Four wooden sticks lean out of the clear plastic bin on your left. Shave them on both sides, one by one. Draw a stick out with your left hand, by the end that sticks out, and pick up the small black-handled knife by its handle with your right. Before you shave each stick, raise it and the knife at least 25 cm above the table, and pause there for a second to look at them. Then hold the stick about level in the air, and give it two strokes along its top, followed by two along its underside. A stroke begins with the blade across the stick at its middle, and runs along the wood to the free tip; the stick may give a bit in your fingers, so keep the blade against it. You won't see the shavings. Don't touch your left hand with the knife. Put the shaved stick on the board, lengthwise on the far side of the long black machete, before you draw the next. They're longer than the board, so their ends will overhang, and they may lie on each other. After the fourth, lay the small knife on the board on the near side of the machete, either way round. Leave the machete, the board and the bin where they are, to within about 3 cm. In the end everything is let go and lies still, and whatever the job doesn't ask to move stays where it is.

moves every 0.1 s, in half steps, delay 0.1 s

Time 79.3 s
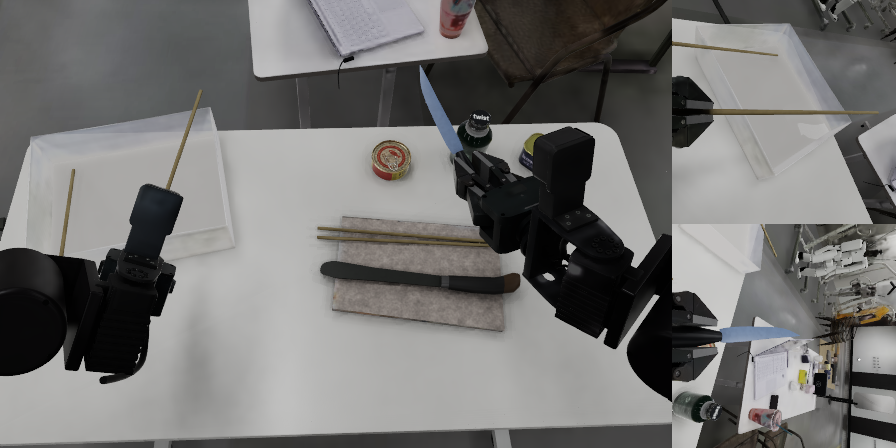C562 R542640346465537586593501538020e607642234 L438669329476572565589543485006e381604254

L552474513510530524495
L551474515511530523495
L551476512511530523495
L549476513514530523495
L551476512515530521495
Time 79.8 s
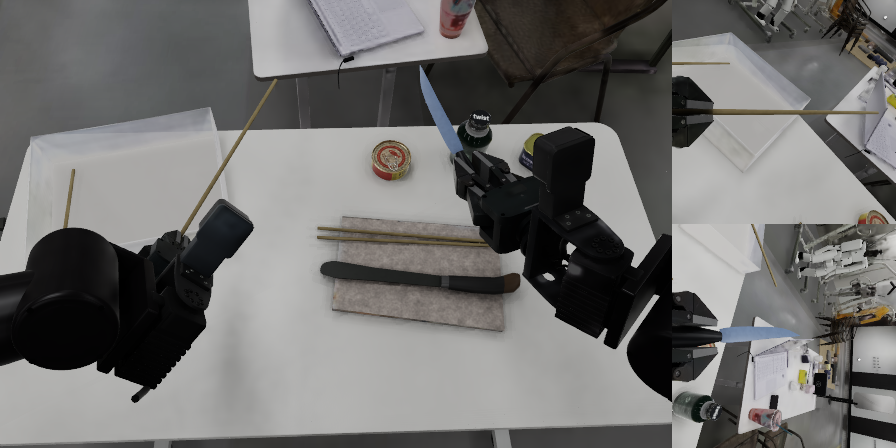C562 R542640346465537586593501538020e607642234 L450664332480561577570564468006e388603263

L552478511514530523495
L552478511515530521495
L551478512518530519495
L549482510518530519495
L551482509518530519495
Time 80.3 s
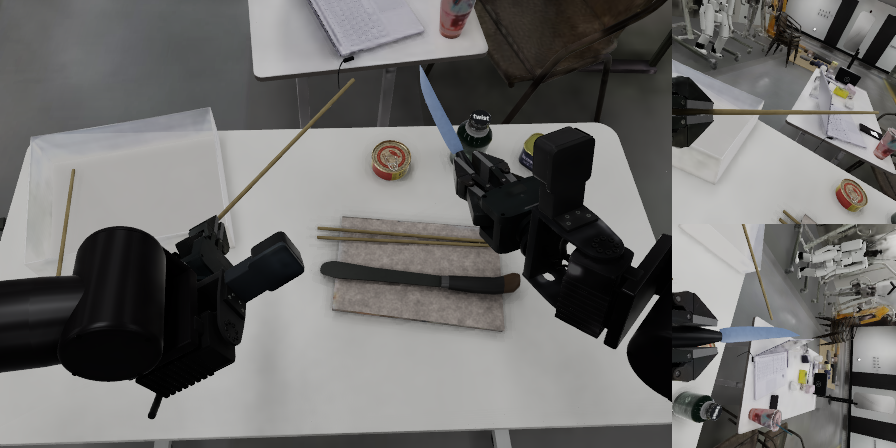C562 R542640346465537586593501538020e607642234 L462659335492545589547580463006e395603270

L551482509518530519495
L551482509518528519495
L551484509521528516495
L551486509521528513495
L530494502511518509495
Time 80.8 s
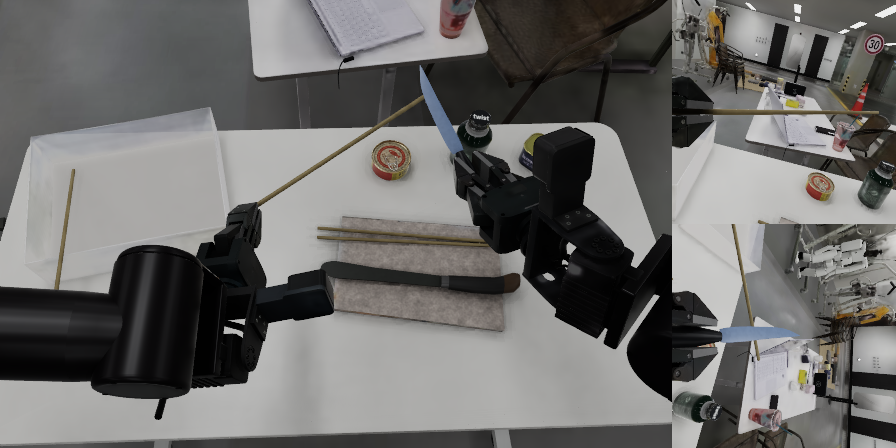C562 R542640346465537586593501538020e607642234 L475654338510528595524592470006e400601274

L527492502510516507495e506500503
L530488505514516509495e507500504
L527496502513516507495
L521498502508512506495
L514496503507508504495
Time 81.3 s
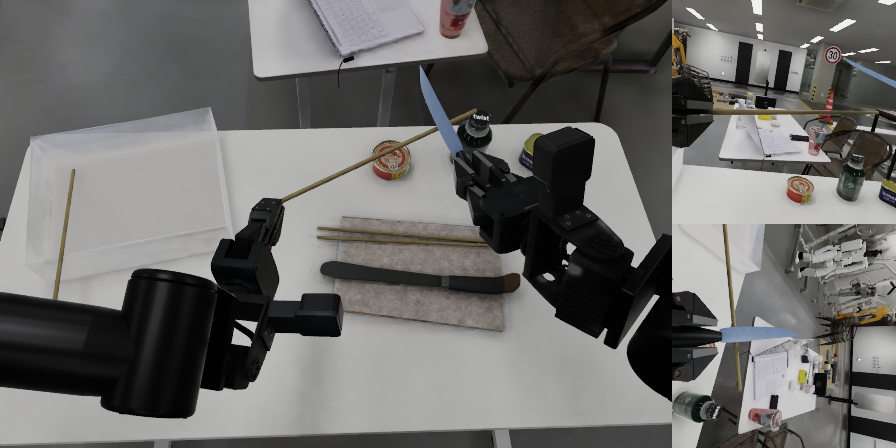C562 R542640346465537586593501538020e607642234 L482653339522519596513597478006e402600276

L516492504507510504495
L516494504507510504495
L516492504508508503495
L514494503506508503495
L510496502503506503495
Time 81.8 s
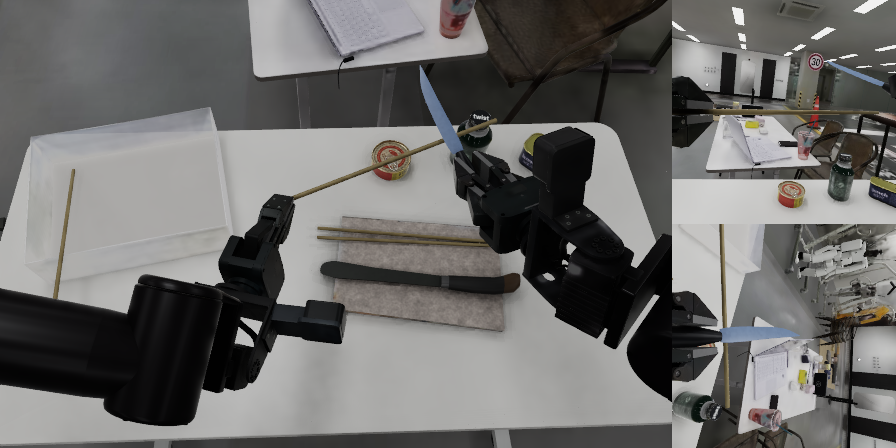C562 R542640346465537586593501538020e607642234 L486652340529514595508598483006e404598277

L506496503
L506496503
L503496503
L501496501
L501496501
L501496501
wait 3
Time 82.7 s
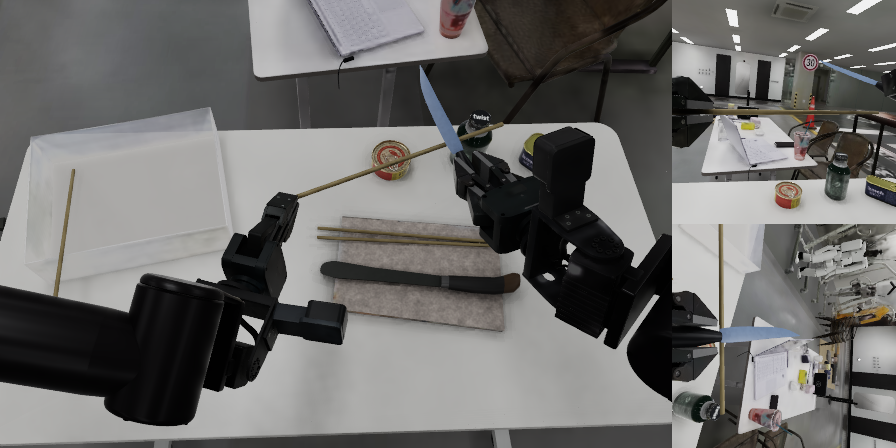C562 R542640346465537586593501538020e607642234 L487651340530514594507598483006e404597278

hold
L500500500503500500508
hold
L501504499
hold
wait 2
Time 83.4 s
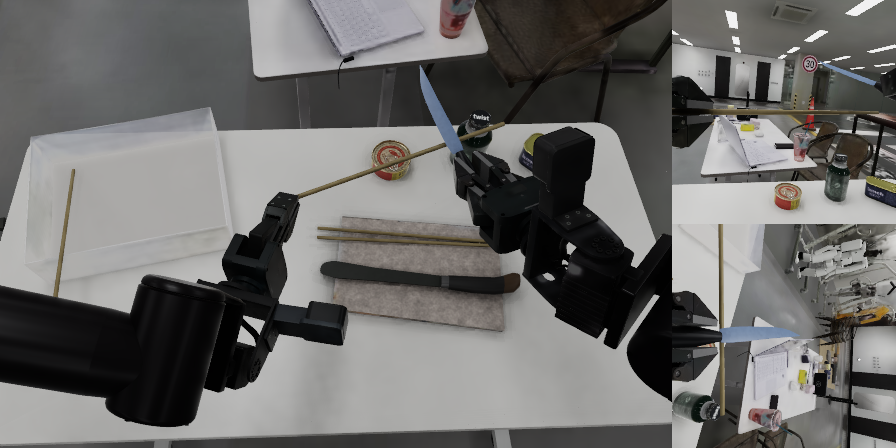C562 R542640346465537586593501538020e607642234 L487651340531513594507599484006e405598278

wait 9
R499516496494502503490 L503508500500502500500
R496532490487504507490 L507516501503504500500
R493550484481508513490 L514538503506508503500
R493558482479510515490 L521552504507512504500
R493564479476508515490 L524564505508514506500
R495562480476508515490 L524566507510514504500
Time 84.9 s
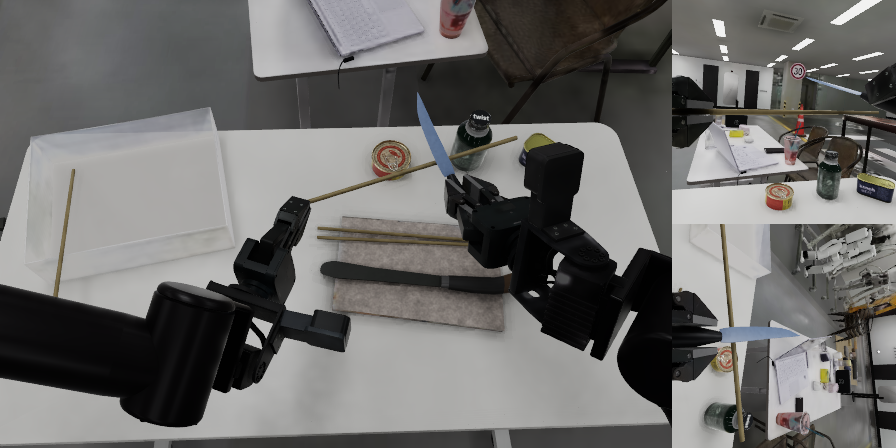C562 R540650343466546582594514532020e603646232 L491658342537507593505599491006e408601280

R493560482476510515490 L524568507510514504500
R492560480476510515490 L524568505508514506500
R492560480477508514490 L520560503507512504500
R493562482480506511490 L517550503507510504500e520536497
R493560490487504507490 L508530503503506503500
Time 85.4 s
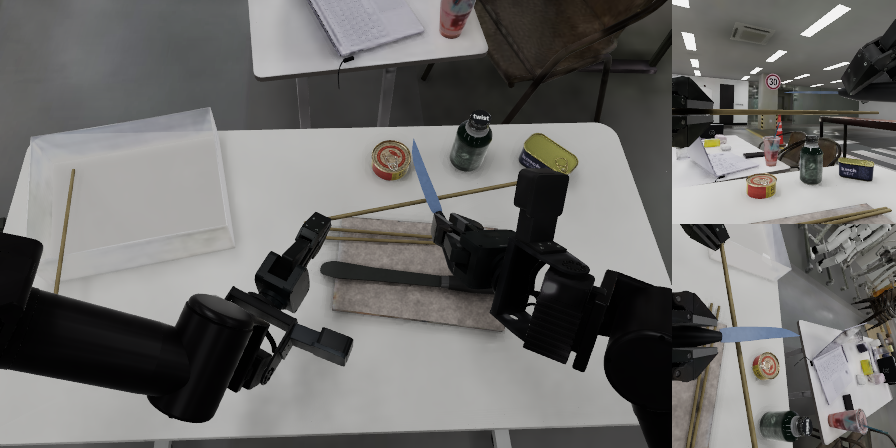C562 R538665338465557574593531520020e596651228 L498672344549500587501600500006e416609281

R492556494496502504490 L501518499
R500542497 L500504500
R511532497
R542518506
R568514509
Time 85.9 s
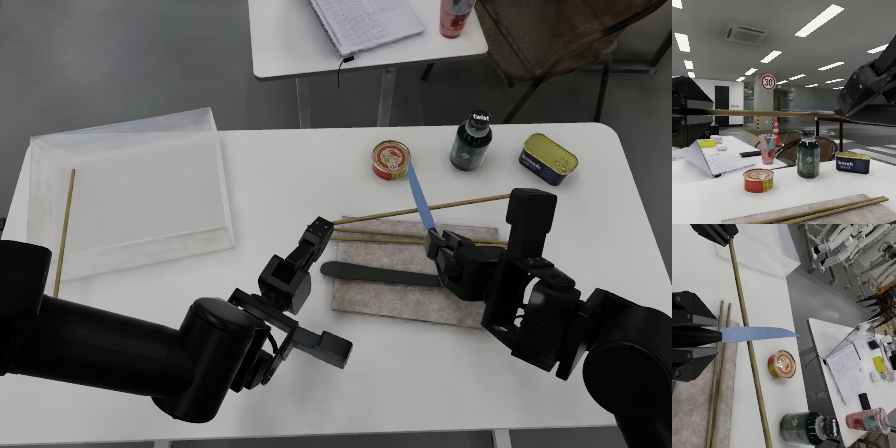C562 R539675338463558572592535519020e596652225 L498675344550500587500600500006e417611281

R576508512
R576508512
R578508511
R579506512
R579506512
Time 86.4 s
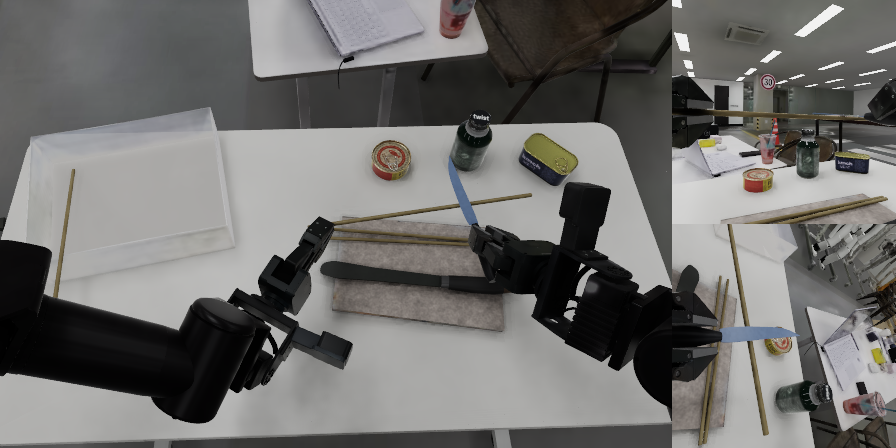C562 R556676340463558572592535518020e604647223 L499675344550500587500600500007e417611281

R580506514
R579506512
R578506514
R578506514
R578504514
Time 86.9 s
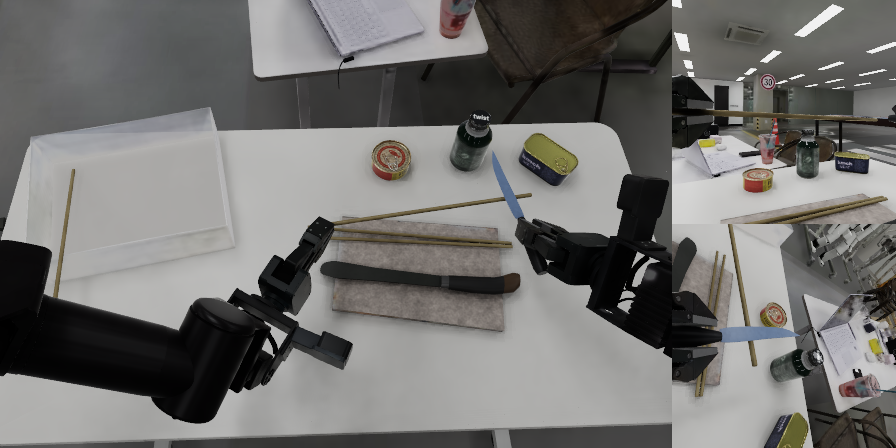C562 R574677344463558572592535518020e611641223 L499675344550500587500600500007e417611281

R572496514
R566488511
R538466508
R511446503
R472456497
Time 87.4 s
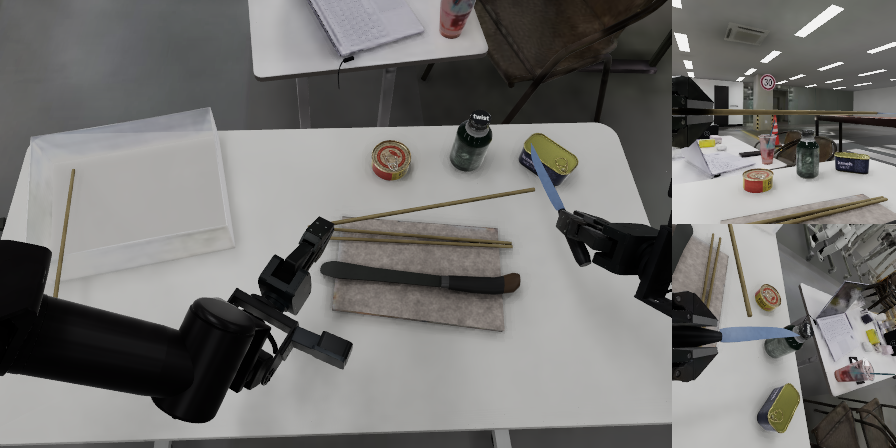C562 R587674346464559572592535517020e615636224 L499675344550500587500600500006e417611281

R449480494
R428496486
R425500484
R425502484
R425504484e465534501
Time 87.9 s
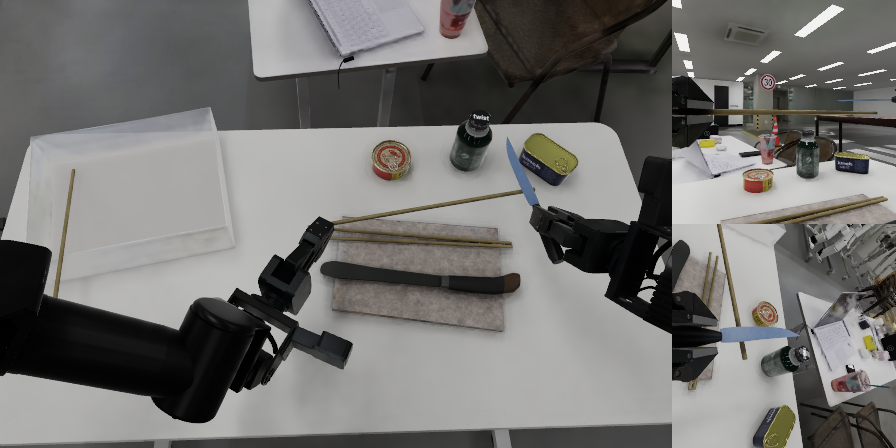C562 R573669344465559573593534517020e611640225 L499675344550500587500600500006e417611281

R424502485e462534504
R424498488
R424498488
R422500486
R424498485
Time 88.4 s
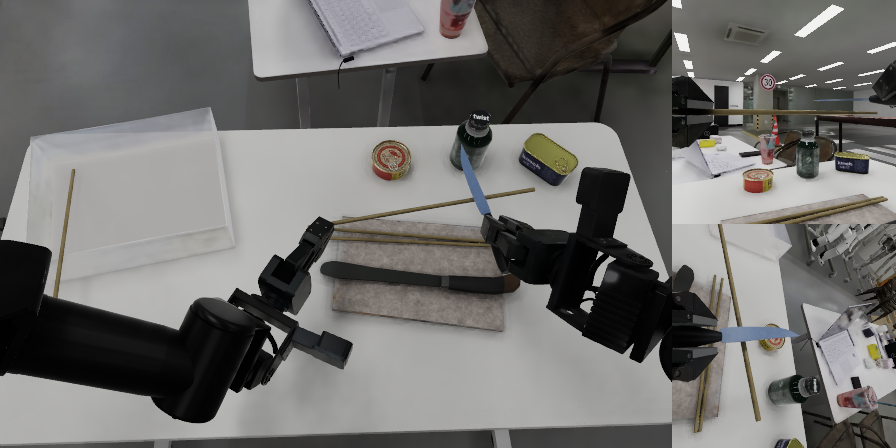C562 R555669340465559573593534517020e603647225 L499675344550500587500600500006e417611281

R424500485
R425502486
R442516489
R456528492
R482534493
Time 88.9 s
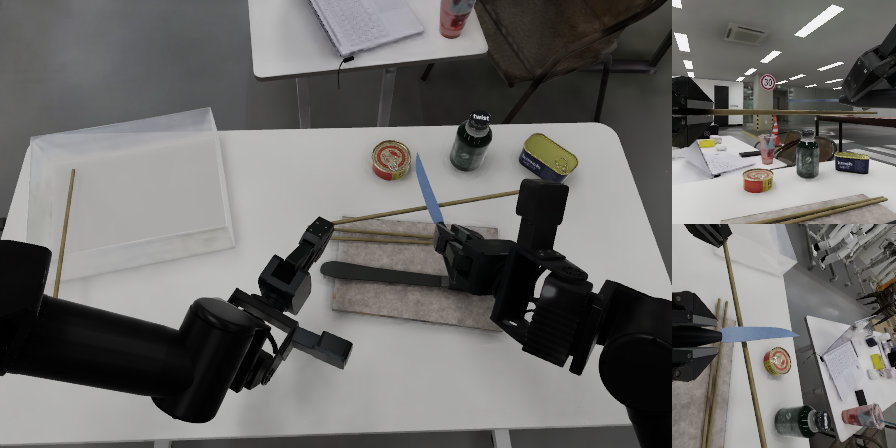C562 R539671338465559573592534517020e595652226 L499675344550500587500600500006e417611281

R499532496
R532520505
R558514508
R578508514
R579508512
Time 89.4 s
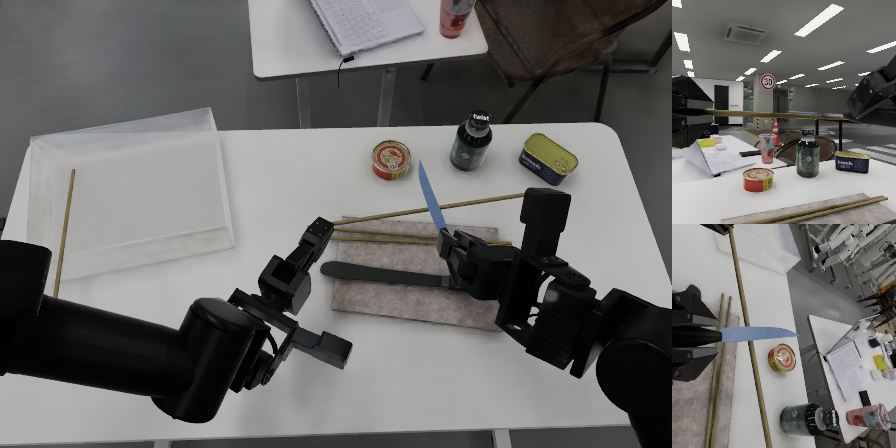C562 R544676338463558572592535519020e598651224 L499675344550500587500600500007e417611281

R579508512
R579508512
R579506512
R579506512
R578506514
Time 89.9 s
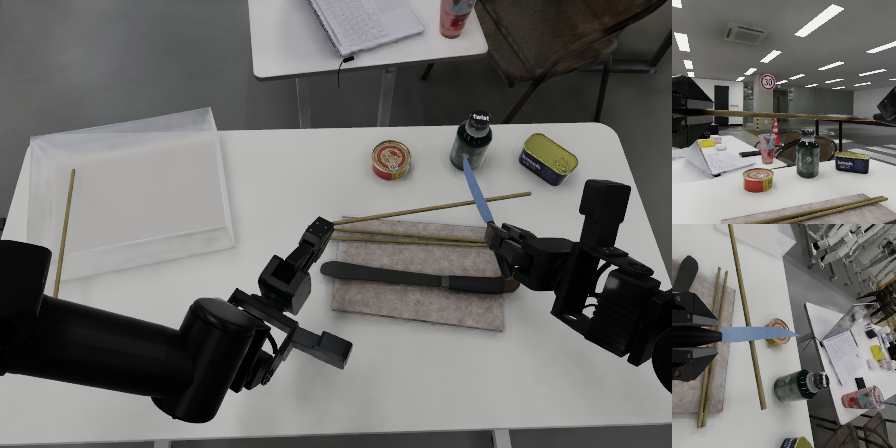C562 R562676342463558572592535519020e606645223 L499675344550500587500600500007e417611281

R580506514
R580506514
R579504512
R578504514
R559516512500502492490
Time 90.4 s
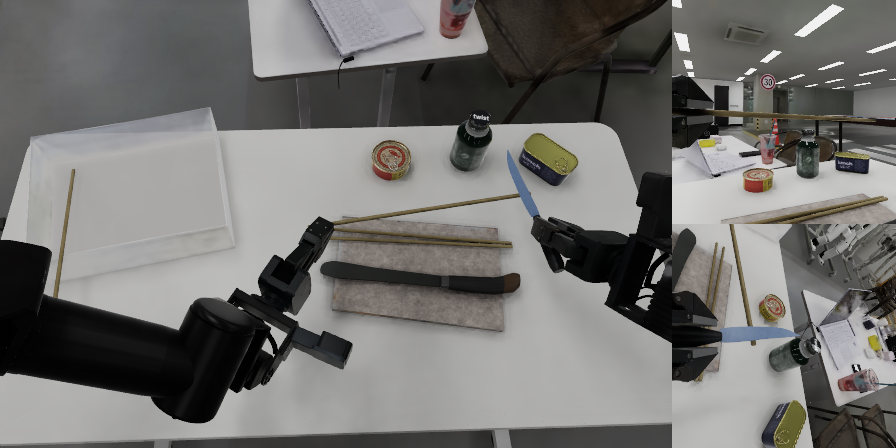C562 R580678345463559572592535518020e612640223 L499675344550500587500600500007e417611281

R541528508502502484490
R487522496502500482490
R452512488503500477490
R425504484506498477490
R421504482503498477490
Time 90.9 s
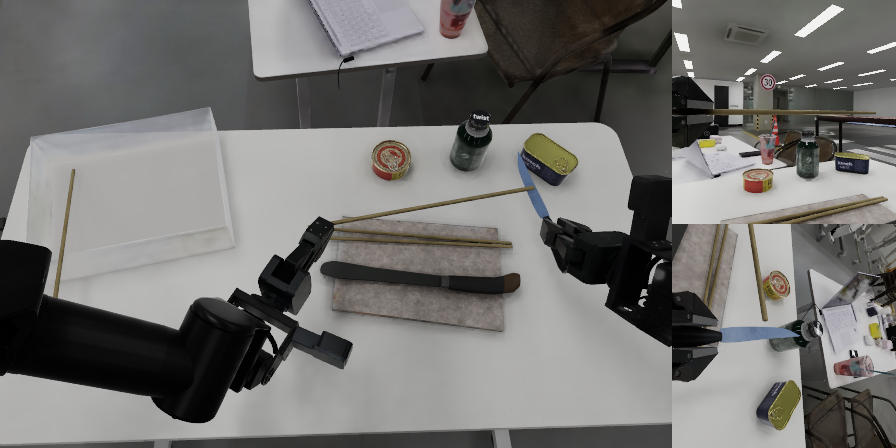C562 R581681345475562575597519517020e612639223 L499675344550500587500600500006e417611281

R422502484503498477490
R424498488504500479490
R421498485504500479490
R420498486504498479490
R420498486504496479490
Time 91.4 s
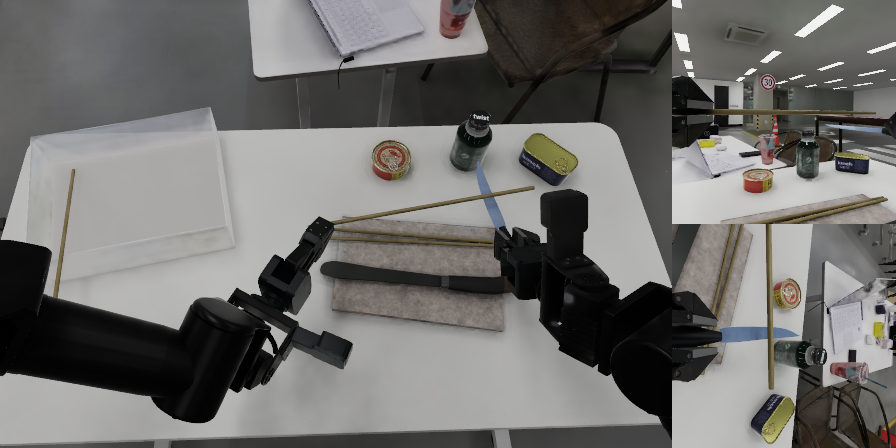C562 R564682342490563577599496516020e605646225 L499675344550500587500600500006e417611281

R421498488506498477490
R421496488504498479490e445532523
R424496488503498480490
R435494491504498484490
R445498492502498487490
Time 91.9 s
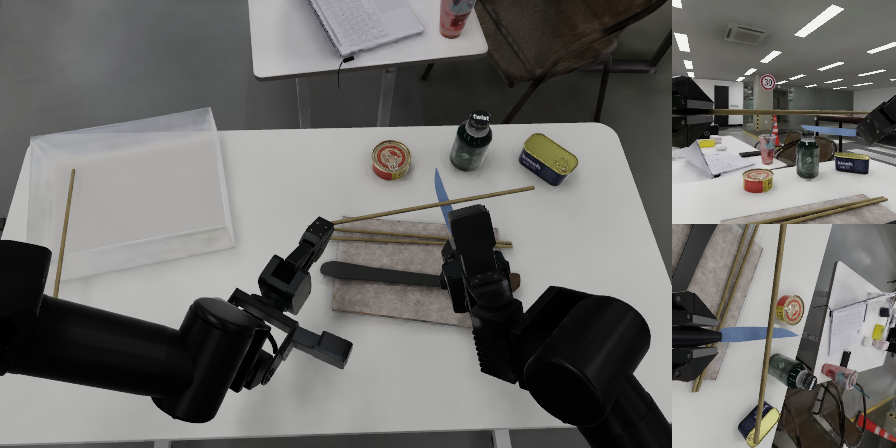C562 R547681338503561579596475515020e593652230 L499675344550500587500600500006e417611281

R456498492502500490490
R465498495503500492490
R479500496501498493490
R482498496
R486496497
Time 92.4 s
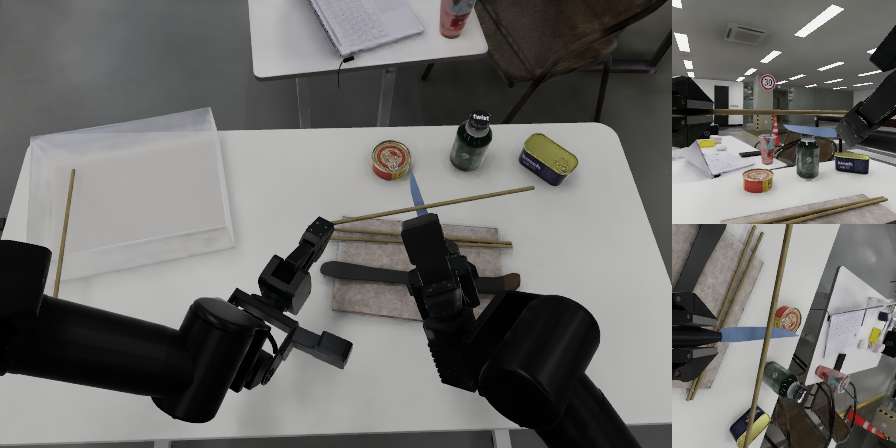C562 R538681337508559580593467515020e586655234 L499675344550500587500600500006e417611281

R483494497
R484494498500500497490
R483494497
R483494497
R490498498
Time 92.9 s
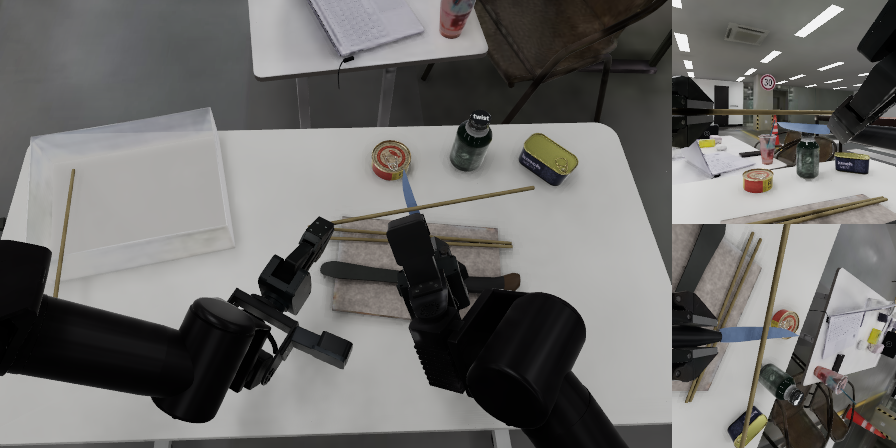C562 R535679336509559580593466515020e583656235 L499675344550500587500600500006e417611281

R494500500
hold
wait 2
R499488501
R499476504
R506470509504500501490
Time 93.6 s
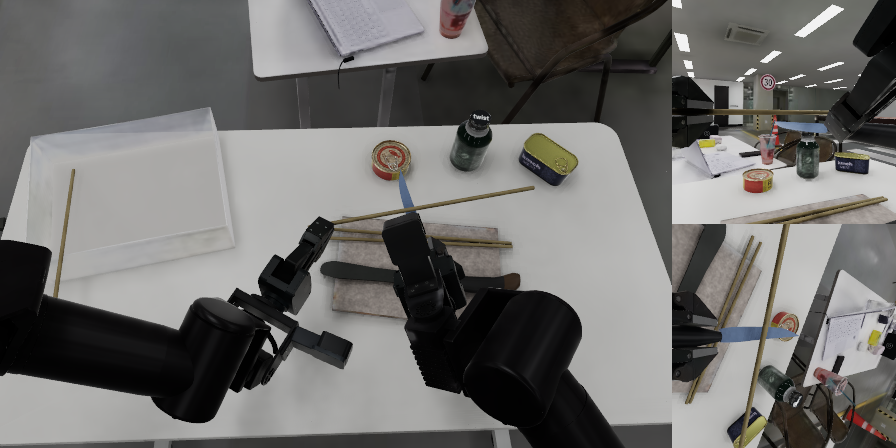C562 R534678336508559580593466516020e583656235 L499675344550500587500600500006e417611281

R510472510
R535484510
R561488516e559476504
R579492518e572468499
R585492518
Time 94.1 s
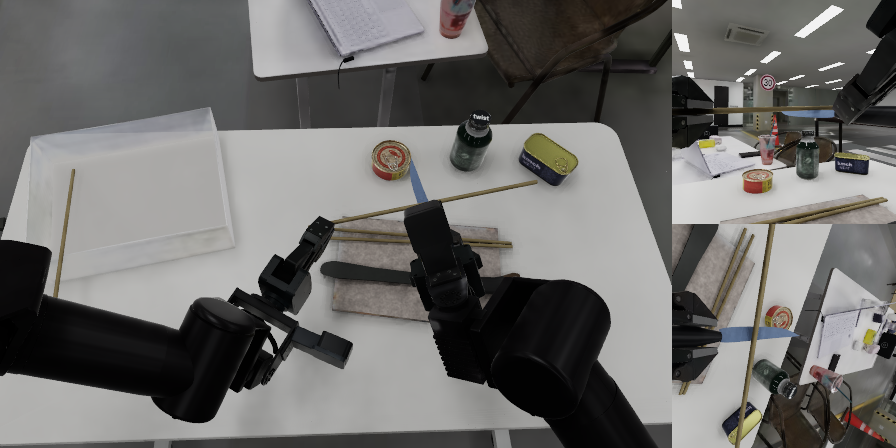C562 R540674338506559581593467517020e588653236 L499675344550500587500600500007e417611281

R580494517
R579494515
R580494514
R580496514
R580496514
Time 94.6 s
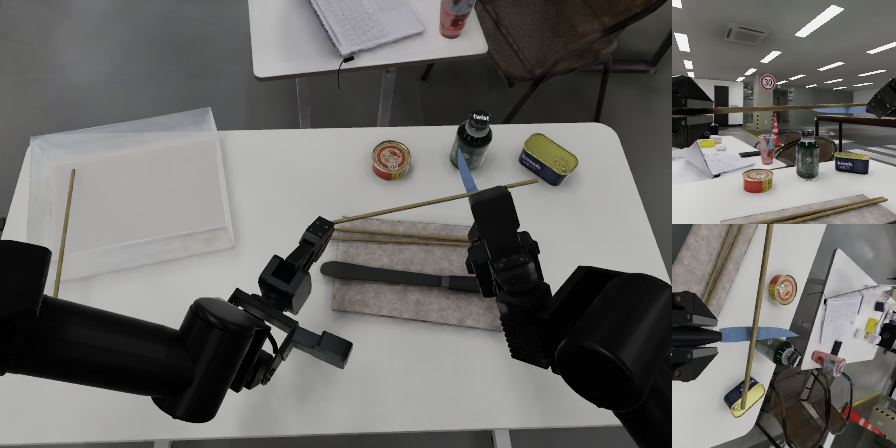C562 R558673342507558581593467516020e602646234 L499675344550500587500600500007e417611281

R580496514
R579496515
R580496514
R582496515
R580496514
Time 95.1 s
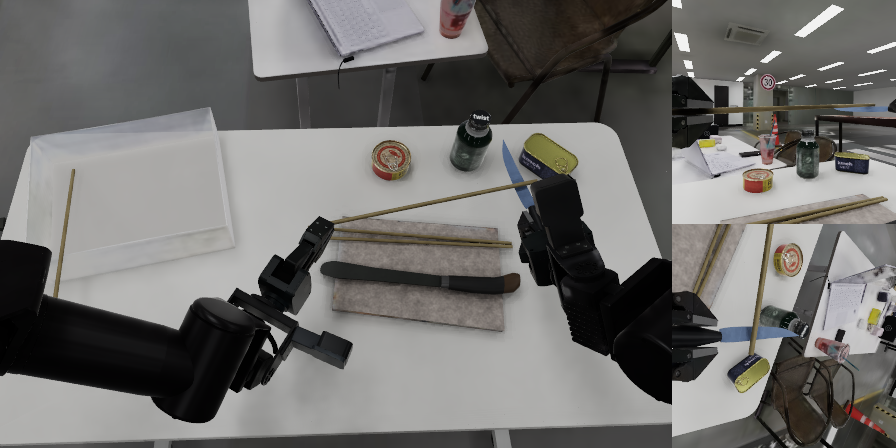C562 R576673346506558581593467516020e612638230 L499675344550500587500600500007e417611281

R558518508
R535540505
R497548494
R473540490
R444522488
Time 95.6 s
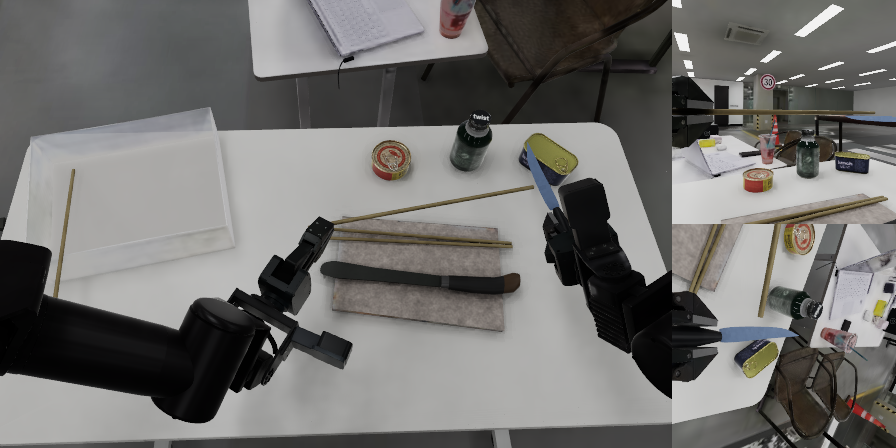C562 R585679348508558581593465515020e614636228 L499675344550500587500600500006e417611281

R431508486
R425498486
R425498486
R422498486
R425498486e453536507
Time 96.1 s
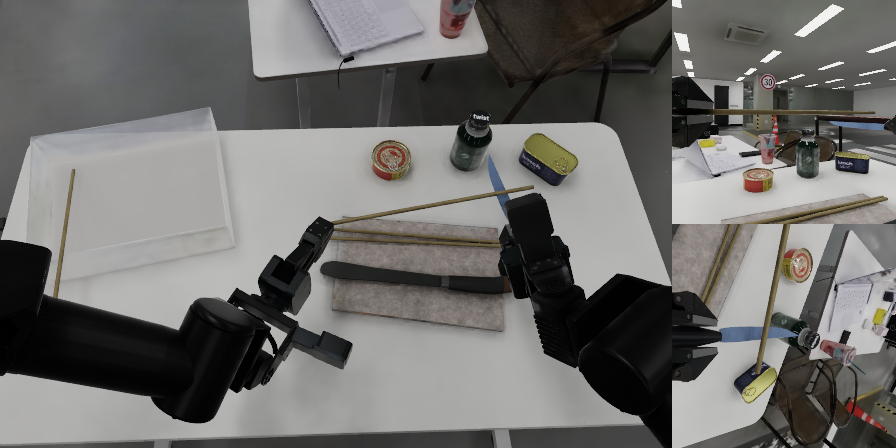C562 R568681344509558581593465515020e607643230 L499675344550500587500600500006e417611281

R425500486e450536506
R424500485
R425500486
R425498486
R425498486
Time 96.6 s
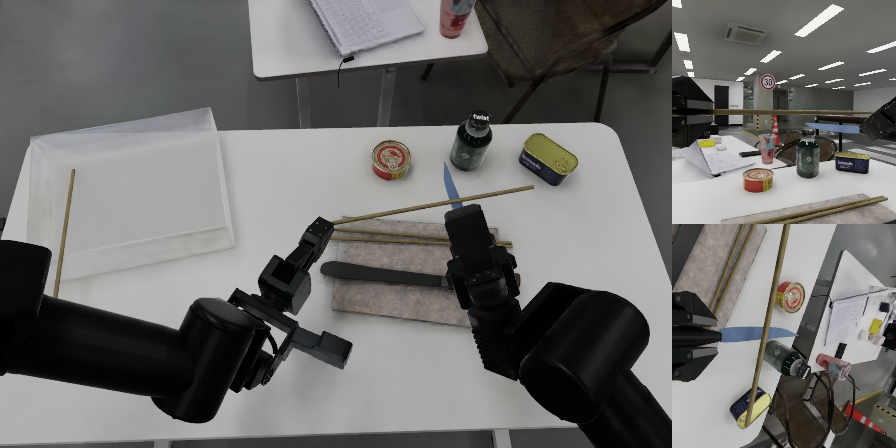C562 R550681340509558581593465515020e595651232 L499675344550500587500600500006e417611281

R425498486
R435490488
R442480489
R465468495
R486462500
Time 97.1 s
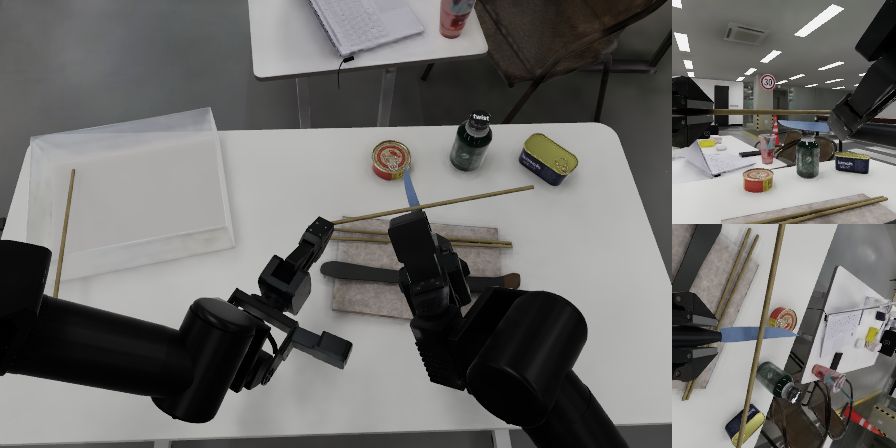C562 R534678337508558581593465515020e584656235 L499675344550500587500600500006e417611281

R521472507
R539484509
R563492513
R575494516e568472495
R580494517e571468495
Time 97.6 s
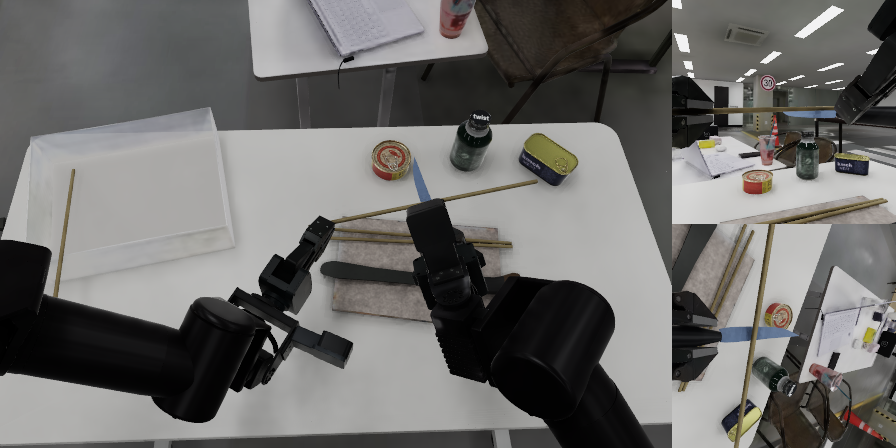C562 R541674339506558581593467516020e587654236 L499675344550499587501600500006e417611281

R585494518
R582494515
R580496514
R580496514
R580496514
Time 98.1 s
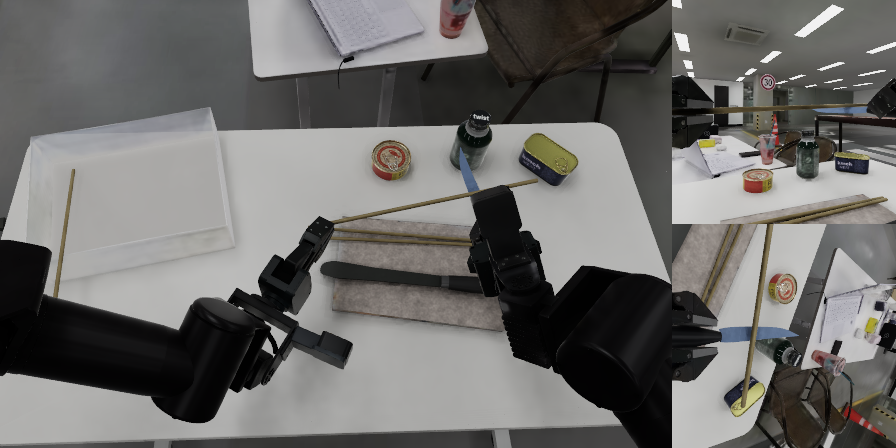C562 R559673343507558581593467516020e602646233 L499675344550500587500600500007e417611281

R580496514
R580496514
R582496515
R580496514
R571486512500500500490
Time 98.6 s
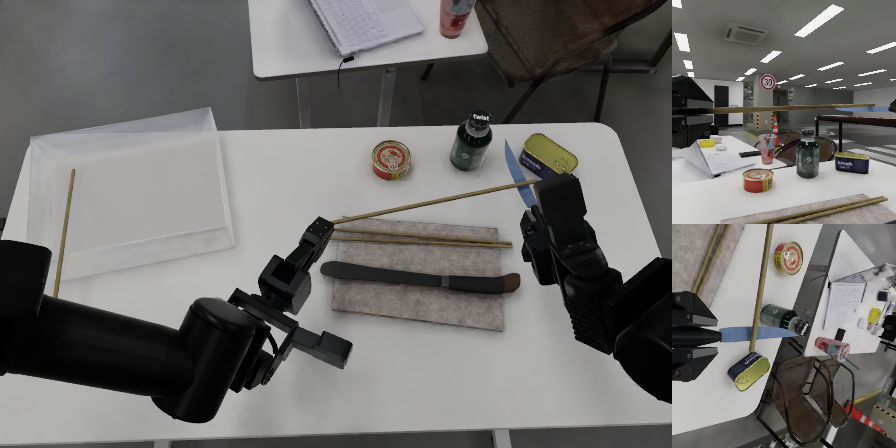C562 R577672346507558581593467516020e612638230 L499675344550500587500600500007e417611281

R564476511
R535458507500500506490 L500506503496502499490
R508446503500498511490 L499512507490502498494
R475446503506494511490 L494524517480504500495
R453454501508492511490e487516498 L494532523469508500495
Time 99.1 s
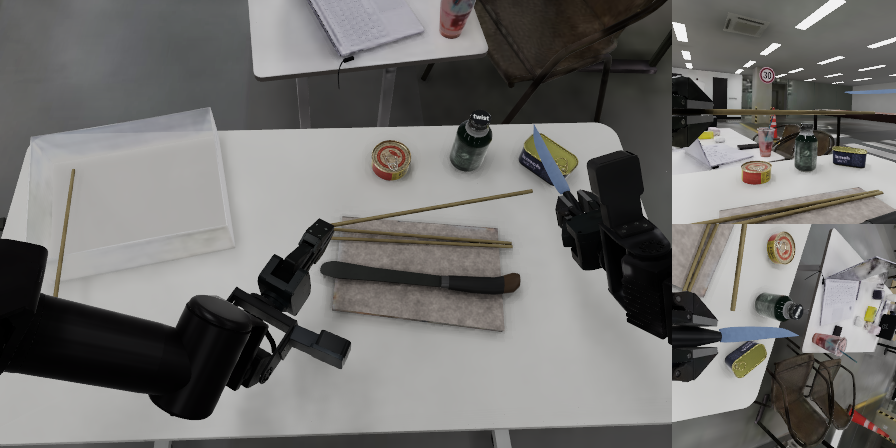C562 R585664348501558581595473518020e617633229 L499678344551506586501600493006e416611281

R436464498508490514490e482524498 L490534527466508500495
R436464498510490516490 L490534530466506497495
R436464498510490516490 L488536528466506497495
R436466498508490514490 L488536528465508498495
R434464498508490514490 L490536530465508498495
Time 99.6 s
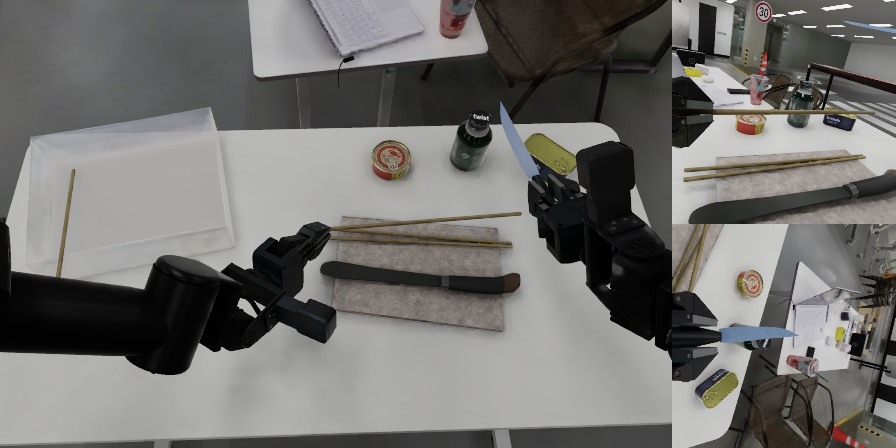C562 R569655348488551585596483524020e613637229 L497690349558533575500591459006e414607281

R432464496510490516490 L488534531465506498495
R434464498510490516490 L493536530465506498495
R435466496507490516490 L495538527466508497495e514530497
R434464498507490516490 L494540525466508497495e521540496
R438466496508490514490 L493540524467504498495
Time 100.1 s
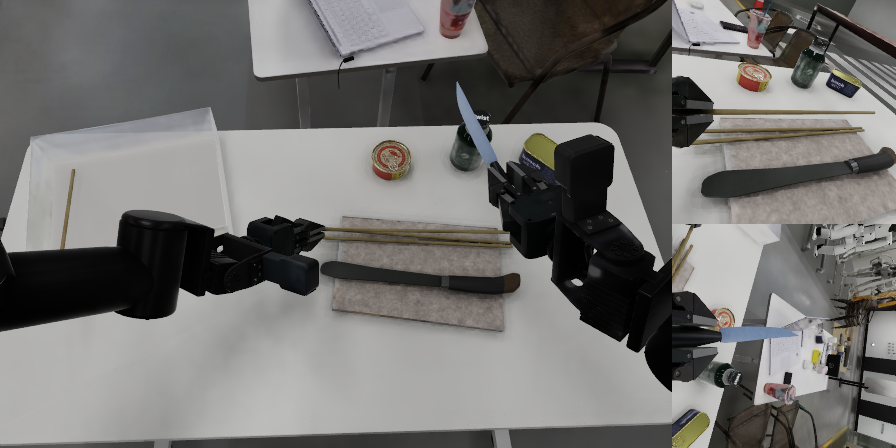C562 R553646347474542587595494532020e609641231 L495700355564555554497572430006e416610281

R459478498507494510490 L498524516482502498495
R472486500504496507490 L503526509486504497495
R473486498503496506490 L503534503482504498495
R475486497504496504490 L501536504483502500495
R482490498503496503490 L503524503489502497495
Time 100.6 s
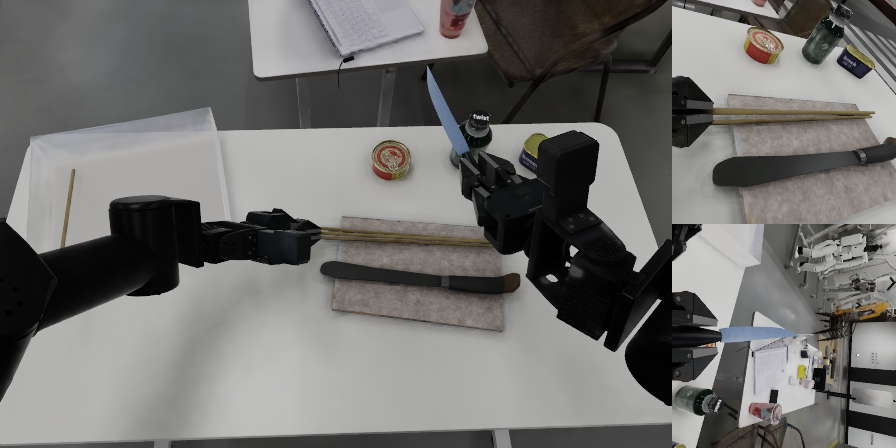C562 R544641347467536587593500536020e606643233 L494709358566564539494556417006e424618281

R492496500 L503518503494500497495
L501518501
L504516499497502500495
L504516499
L504514501497500500495
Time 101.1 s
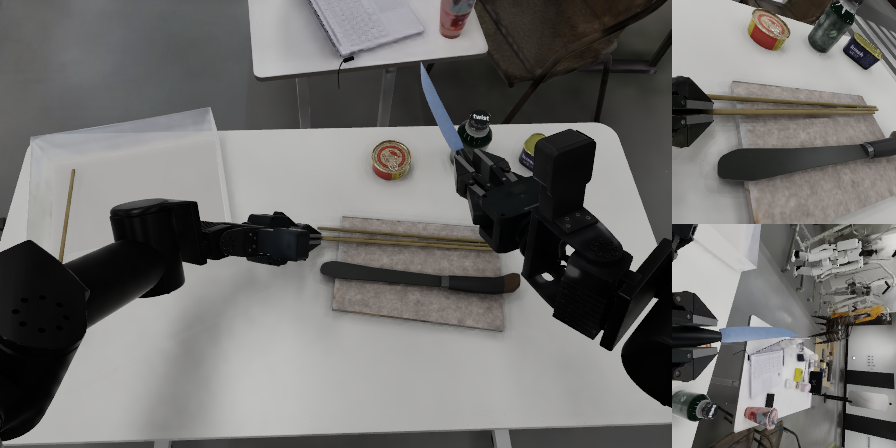C562 R542640347465535587593500537020e605644233 L493714358566566535493552415006e430625279

L504514499
L504510499
L503508497
L504506496
L504504496e504512493
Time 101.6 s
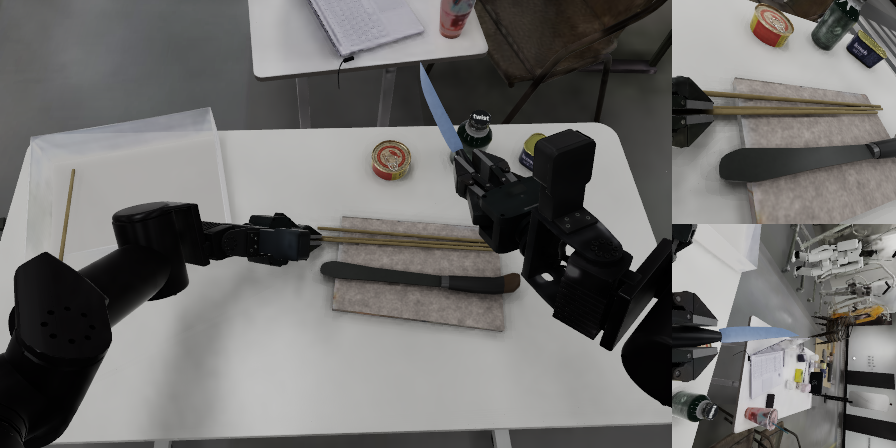C562 R542640347465535587593500537020e605644233 L493716359566566535494551414006e434629278

L504502496
L503500497
hold
hold
hold
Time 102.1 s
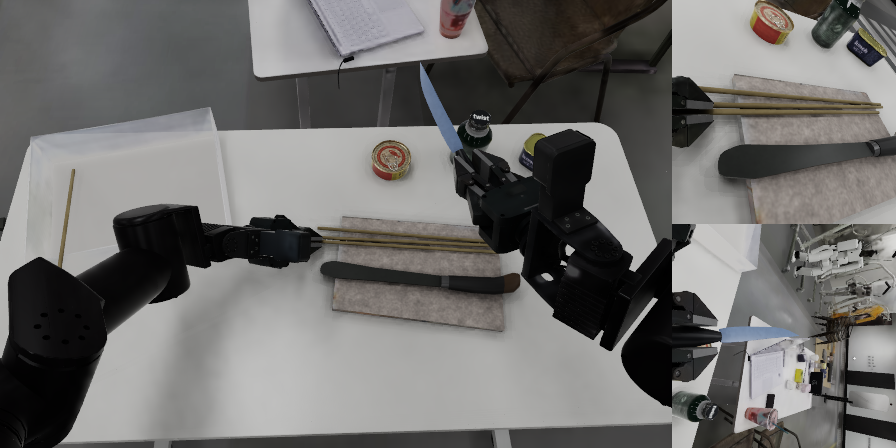C562 R542640347465535587593500537020e605644233 L494717358566567534494551414006e434629277

hold
hold
hold
hold
hold
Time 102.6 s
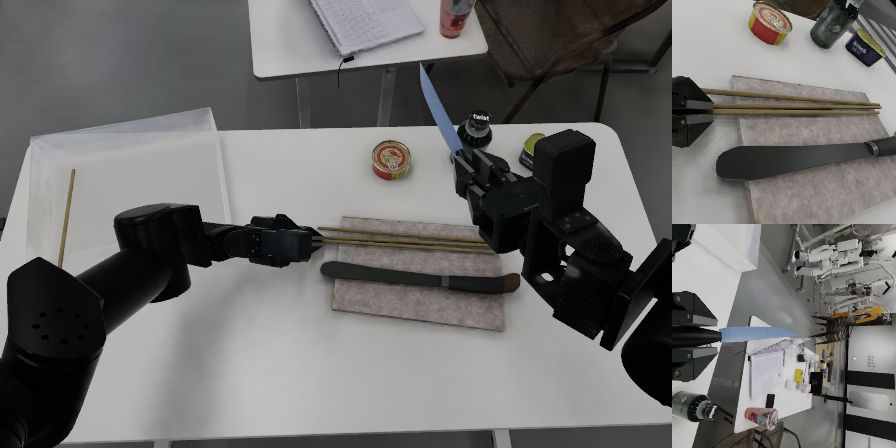C562 R542640347465535587593500537020e605644233 L494716358566566534493551414006e434629277

L500500497499500499514
L500498494499500499512
L500496497500500500509
L499496501
L494488500
L489482497
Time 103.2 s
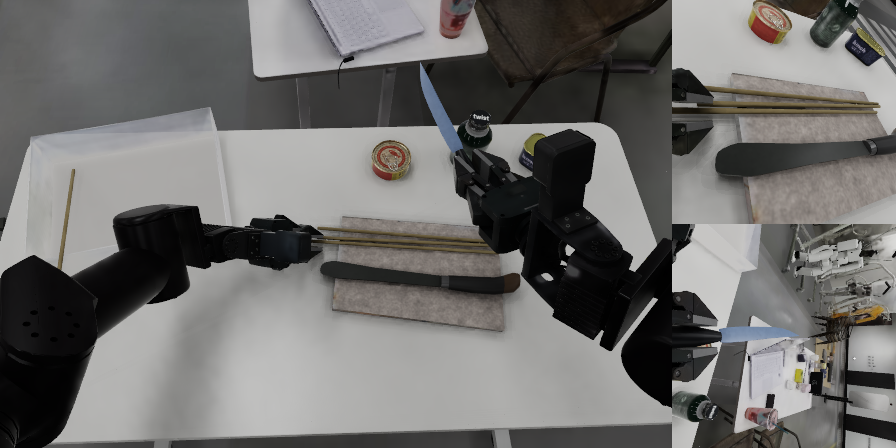C562 R542640347465535587593500537020e605644233 L494716357567566534494550414016e431627277

L476462495500498500500
L468448493499496499500
L456424490496486496528
L452408485493476496528
L452400482492472497518
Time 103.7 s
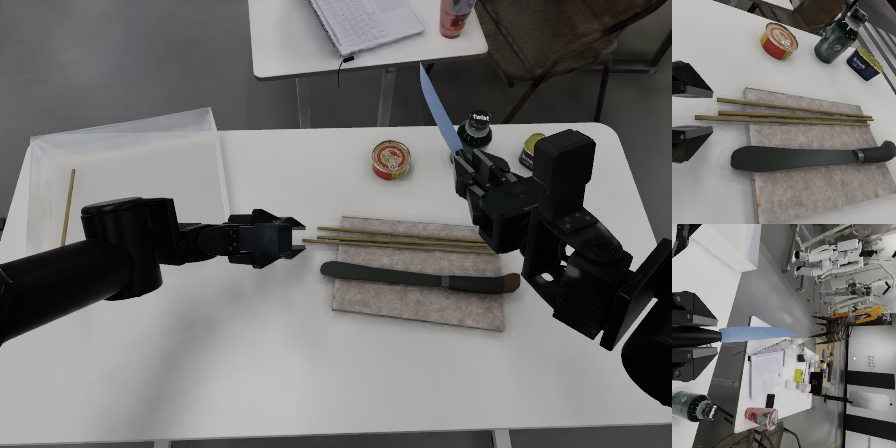C562 R542640347465535587593500537020e605644233 L485705354564567538502547412033e414615277

L455398482490472496500e409436461
L458420483490474496500e427458457
L459438487492474494500
L455464482492470494500
L445478481490466496500
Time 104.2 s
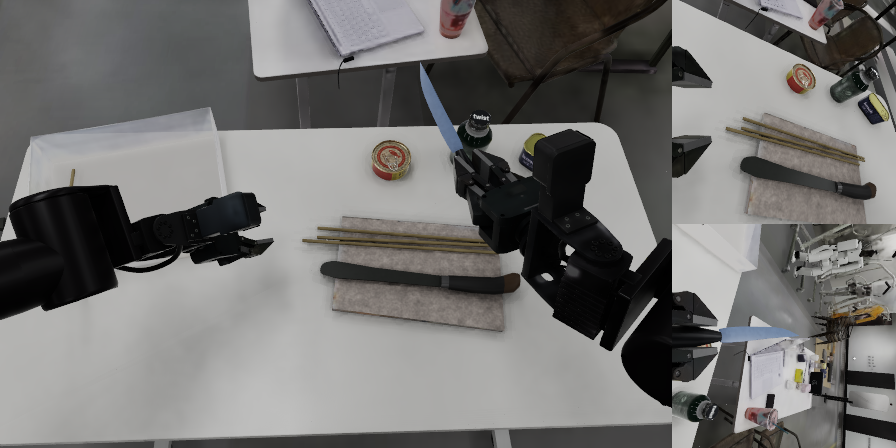C562 R542640347465535587593500537020e605644233 L473687350555569547527538412043e394602269

L444488477487466496500
L444486480489464494500
L442488478487464496500
L442490478487466496500
L442488481490464496500
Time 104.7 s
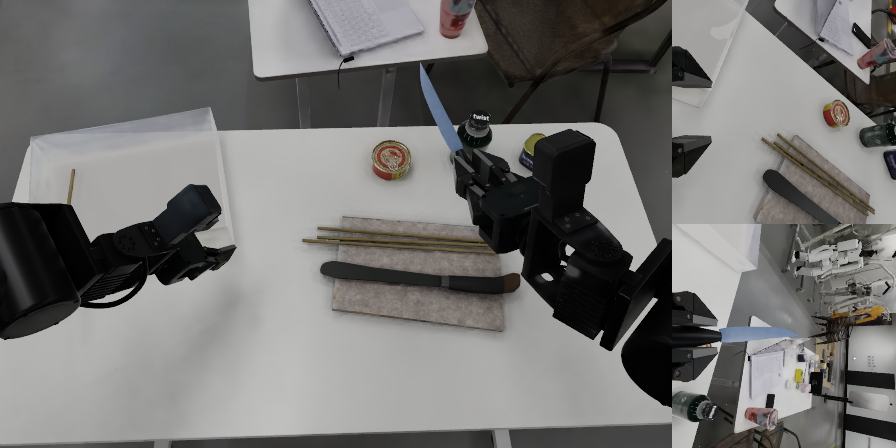C562 R542640347465535587593500537020e605644233 L457685344540574554557526422043e385599260

L441490479489464497500
L442490478487464496500
L439488481489464494500e478502463
L439488481489464494500e479504462
L439492478487464496500
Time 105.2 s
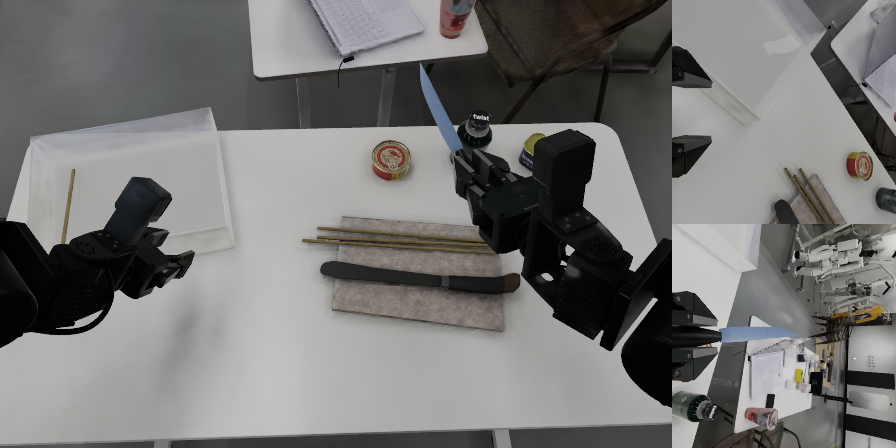C562 R542640347465535587593500537020e605644233 L441683338524579557581516444043e379598251

L442494478487464496500
L441494479487464496500
L439494478487464496500
L438492479487464496500
L438490479489464497500
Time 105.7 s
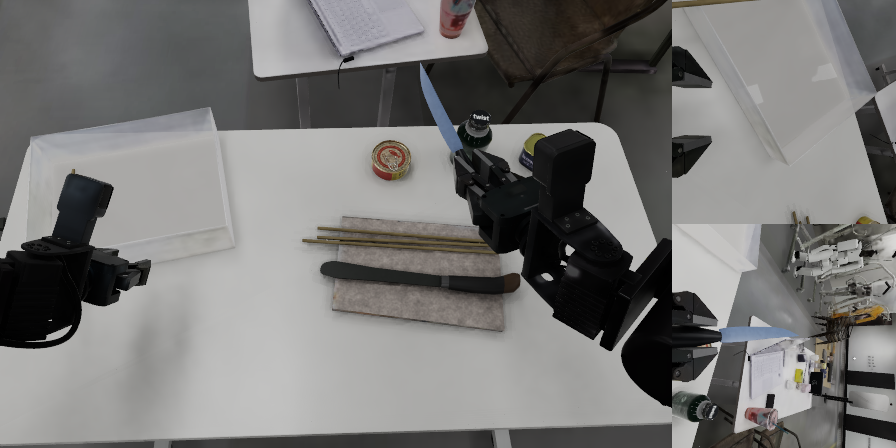C562 R542640347465535587593500537020e605644233 L426682331509585551596507473043e375597243

L437490481489462497500
L437490481489462494500
L439490484490464496500
L462492492494478500500
L469494494496482499500
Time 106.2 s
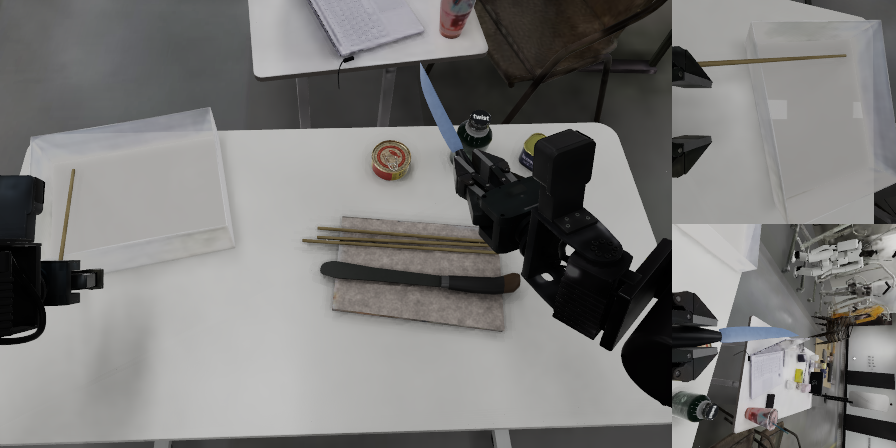C562 R542640347465535587593500537020e605644233 L411680325496590542600502504043e372595237

L466494491494480497500
L462494492494480497500
L473494495496484499500
L477494497497488500500
L483494497499490499500
